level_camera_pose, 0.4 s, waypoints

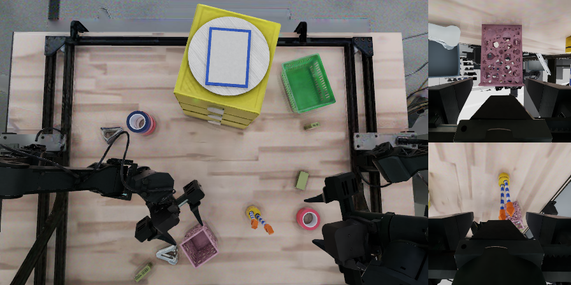R 211 479 -121, -49 87 -8, 17 0 -98, 78. L -60 608 -177, 55 36 -76, 81 1 59, 78. Camera 699, 2 100 8, 100 -2 0
R553620220451587492517500402078 L485652206555536424581501559078

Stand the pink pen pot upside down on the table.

R553620220451587492517500401079 L492656197553535423582501557079
